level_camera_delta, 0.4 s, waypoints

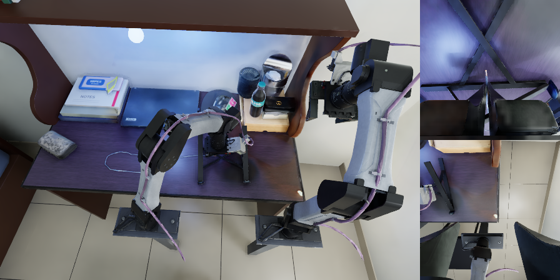R 344 536 403, 1 89 46, 100 2 -6, 87. L 2 825 423, 2 100 -3, 0 -3 -100, 1. Camera 854, 1 86 52, 100 -1 0

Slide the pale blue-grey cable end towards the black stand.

R500500500 L588479471503499480499
